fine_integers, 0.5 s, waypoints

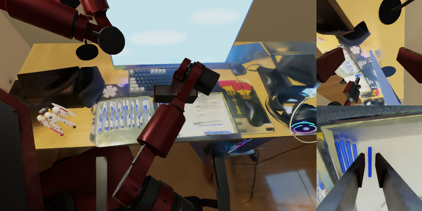R 511 119 20, 8 16 -98, 88 -47 0, 18. L 295 460 262, 1 1 -100, 66 75 1, 92. Camera 274 -154 614, 27 43 -86, 88 -47 4
51084,11874,2011,-26023,-15686,-2298,1791,29486,46011,26217,11080,29324,165,9190

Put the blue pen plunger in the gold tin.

51094,11849,1902,-26023,-15690,-2300,509,29388,46208,26215,11081,29331,186,9153
